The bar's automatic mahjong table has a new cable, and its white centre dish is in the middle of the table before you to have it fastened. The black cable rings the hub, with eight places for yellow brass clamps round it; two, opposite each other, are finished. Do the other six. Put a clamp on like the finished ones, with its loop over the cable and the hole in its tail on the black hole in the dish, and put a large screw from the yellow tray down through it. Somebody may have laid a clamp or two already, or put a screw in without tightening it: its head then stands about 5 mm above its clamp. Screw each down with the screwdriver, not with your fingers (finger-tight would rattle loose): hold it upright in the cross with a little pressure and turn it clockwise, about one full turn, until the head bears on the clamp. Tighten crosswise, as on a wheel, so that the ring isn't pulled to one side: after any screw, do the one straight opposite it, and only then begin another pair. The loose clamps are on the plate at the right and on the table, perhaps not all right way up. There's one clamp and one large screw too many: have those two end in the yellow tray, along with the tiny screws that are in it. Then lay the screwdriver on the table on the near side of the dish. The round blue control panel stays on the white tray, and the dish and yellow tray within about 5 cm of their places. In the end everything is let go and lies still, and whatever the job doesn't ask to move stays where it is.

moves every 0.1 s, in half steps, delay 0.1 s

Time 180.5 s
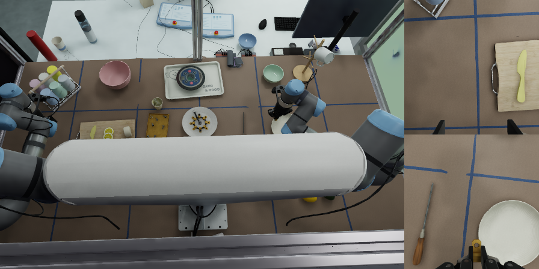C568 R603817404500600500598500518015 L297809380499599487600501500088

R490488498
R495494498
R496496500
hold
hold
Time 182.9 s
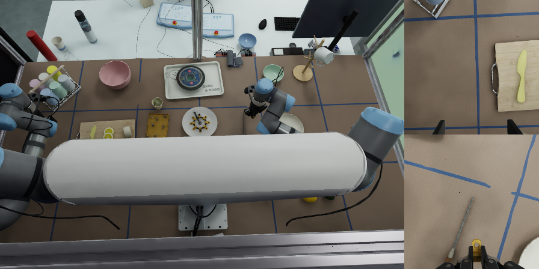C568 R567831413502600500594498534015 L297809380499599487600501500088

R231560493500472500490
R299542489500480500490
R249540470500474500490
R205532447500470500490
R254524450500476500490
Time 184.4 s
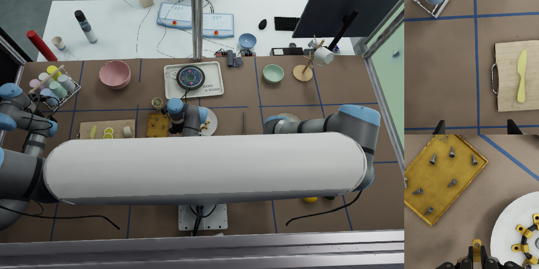C568 R464838388501600500576500565015 L297809380499599487600501500088

R439482465501494502490
R468488481
R483492490
R489494496
R492494497
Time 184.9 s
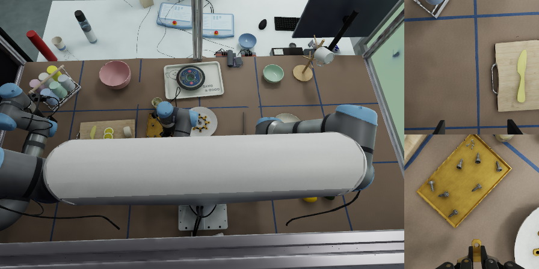C568 R457836384501600500575500567015 L297809380499599487600501500088

R495496498
R497496499
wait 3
R495504504500498500490
R477516512500492500490
R456534524500484500490
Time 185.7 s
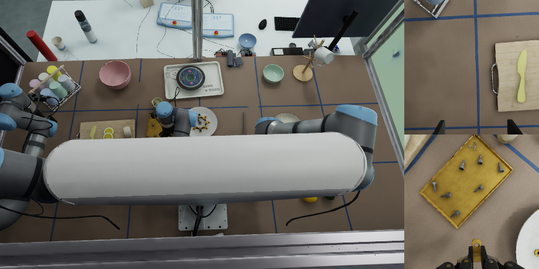C568 R456835384500600500574500567015 L297809380499599487600501500088

R433554538500474500490
R419568548500464500490
R413574555500458500490
R415574556500456500490
R426566552500456500490
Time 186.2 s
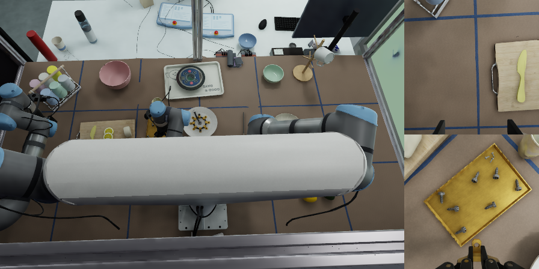C568 R445844390500600500562500579015 L297809380499599487600501500088

R443556544500462500490
R461540535500470500490
R477526523500480500490
R489516516500488500490
R495508509
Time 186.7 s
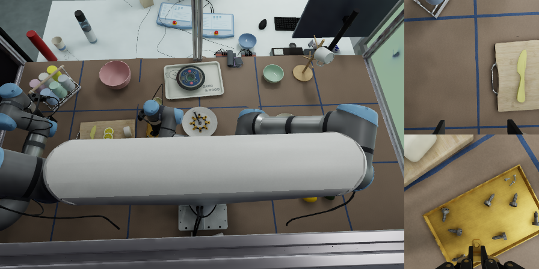C568 R437851395500600500548500588015 L297809380499599487600501500088

R499504507
R500502504
R502500504
R502500504
hold
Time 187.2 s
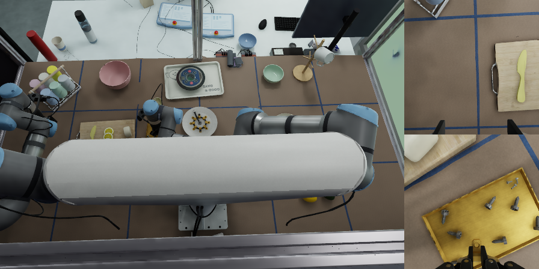C568 R437852395500600500547500588015 L297809380499599487600501500088

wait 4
R500504500
R500508500
R500510500
R500512500
R500512500
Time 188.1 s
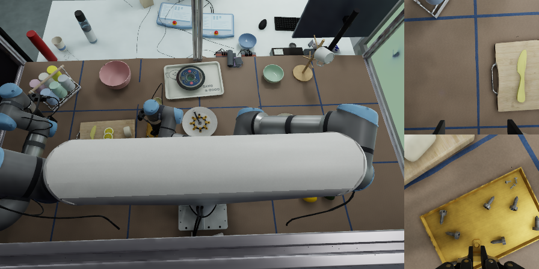C568 R437852396500600500547500588015 L297809380499599487600501500088

R499510498
R499510498
R499510498
R499510498
R498510496
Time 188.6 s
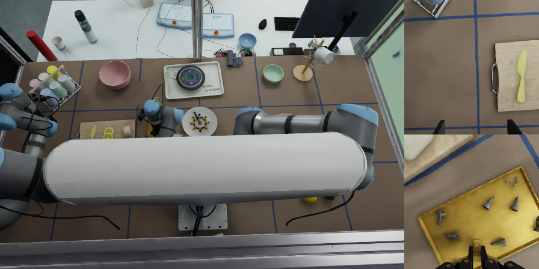C568 R437854396500600500547500588015 L297809380499599487600501500088

R498510496
R498510496
R498510496
R498510496
R498510496
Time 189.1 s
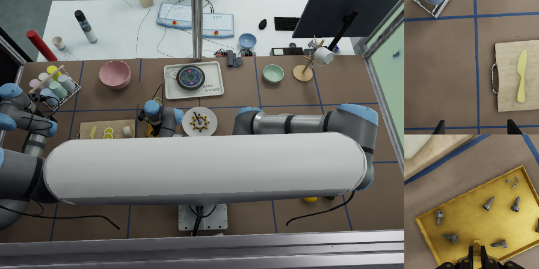C568 R437855396500600500547500588015 L297809380499599487600501500088

R498510496
R498508496
R498506496
R498504496
R498502496
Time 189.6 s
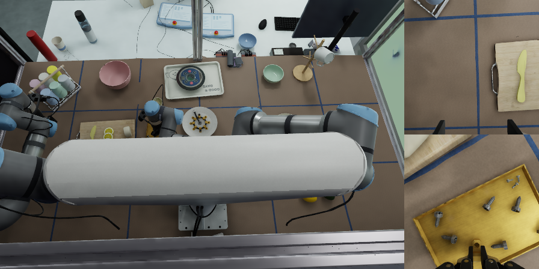C568 R437856396500600500547500588015 L297809380499599487600501500088

R498502496
hold
hold
hold
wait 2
R500498500500500500516
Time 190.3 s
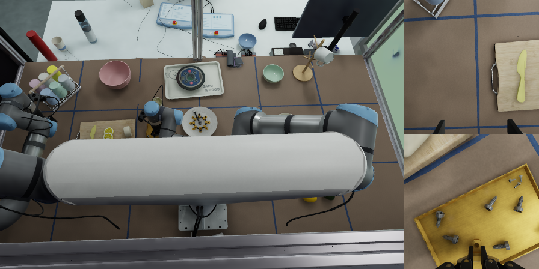C568 R437856396500600500547500588015 L297809380499599487600501500088

R500498500500500500516
R500498500500500500516
R500498500500500500516
R500500500500500500513
hold
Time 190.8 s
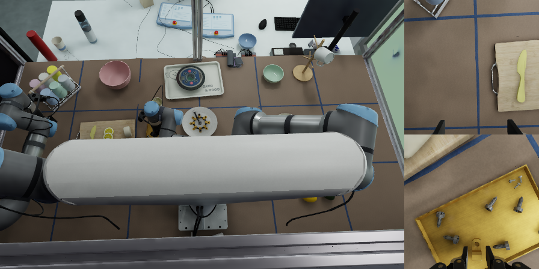C568 R437856396500600500547500588030 L297809380499599487600501500088

R503470501
R503438501
R520408500500518500500
R539388500499534498500
R571374498500548500500
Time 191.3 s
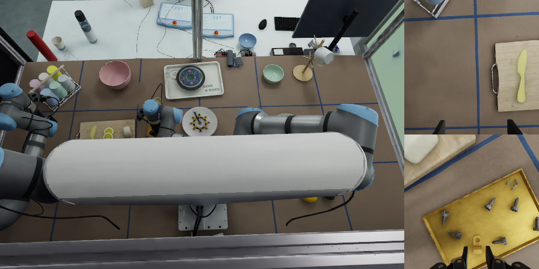C568 R437848395500600500550500587030 L297809380499599487600501500088

R597368493500558500500
R620364491500562500500
R599396492500548500500
R608396492500550500500
R578428494500536500500
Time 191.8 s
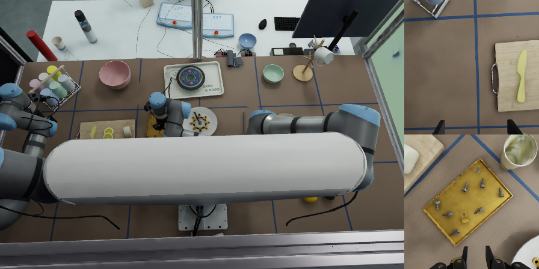C568 R451829394500600500572500570030 L297809380499599487600501500088

R556450498500526500500
R534472498499514498500
R518486501499508498500
R510494502
R505498502
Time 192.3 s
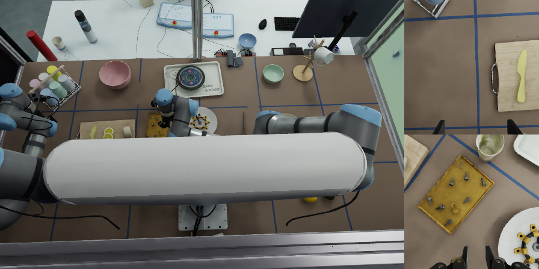C568 R457823393500600500579500562030 L297809380499599487600501500088

R503500503
hold
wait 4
R510508502
R537522506500506500500
R584542512500514500500
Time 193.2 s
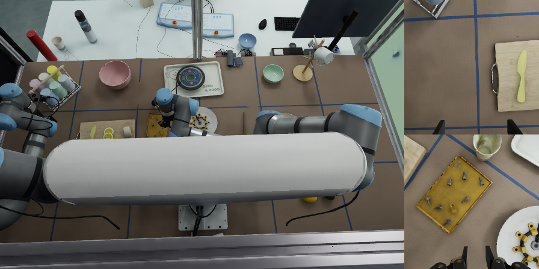C568 R459824394501600500579500561030 L297809380499599487600501500088

R639560518501524502500
R696574519501534502500
R750580518500544500500
R706560513500536500500
R738552506500540500500
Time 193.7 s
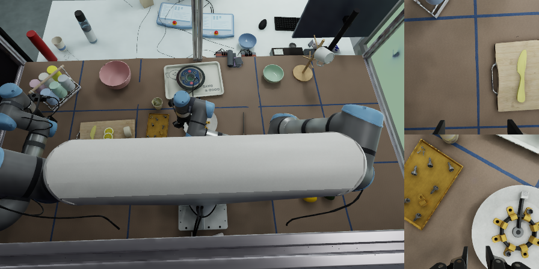C568 R484834397501600500588500548030 L297809380499599487600501500088

R766540495500544500500
R717526493500536500500
R749514481500542500500
R767494467501546502500
R714490470501538502500
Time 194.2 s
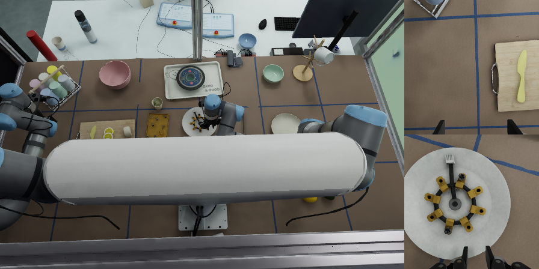C568 R524840396501600500596499527030 L297809380499599487600501500088

R731472459501542502500
R732456447501542502500
R735440439500544500500
R720430435500542500500
R685430439500536500500
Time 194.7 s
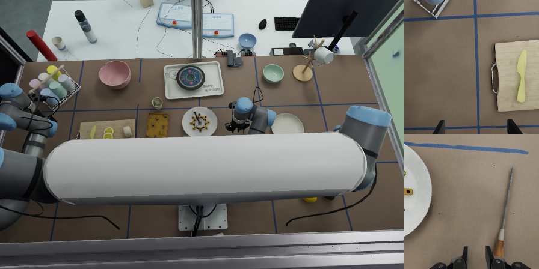C568 R556835389500600500600500507030 L297809380499599487600501500088

R637442449500528500500
R587458464501518502500
R548474479501510502500
R523484488
R508490494
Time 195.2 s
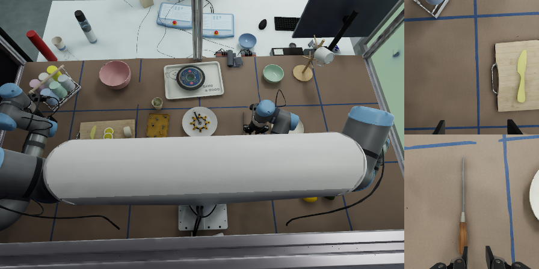C568 R573828383500600500600500496030 L297809380499599487600501500088

R503494497
R499496498
hold
hold
hold
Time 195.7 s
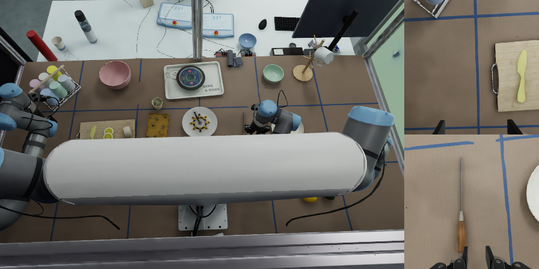C568 R573827383500600500600500495030 L297809380499599487600501500088

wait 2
L512500512500504500500
L550504546499518503500
L612510591498540505500
L693520638500564509500
L675518622499556507500
L750530640501572506500
L699524601500556504500
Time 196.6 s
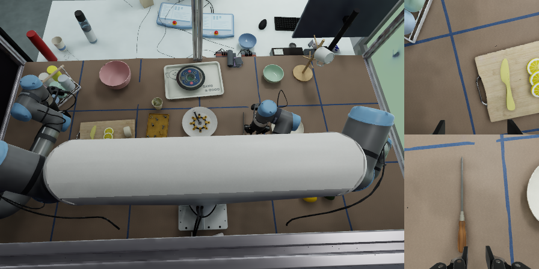C568 R573827383500600500600500495030 L320812397492599488596505473088

L783534608501574502500
L726528578500556500500
L817536576503574497500
L752528552503558497500
L839534538503574492500
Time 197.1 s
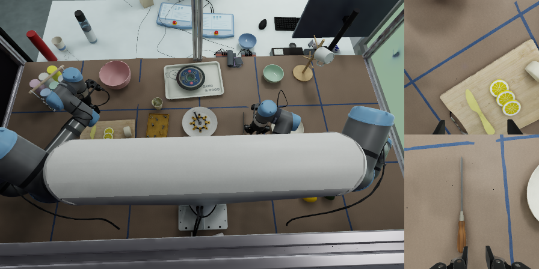C568 R573827383500600500600500495030 L355816410488599491583505445088

L766524520504556494500
L700516509502542495500
L763516488504552489500
L703512486503540492500
L785512463503554486500
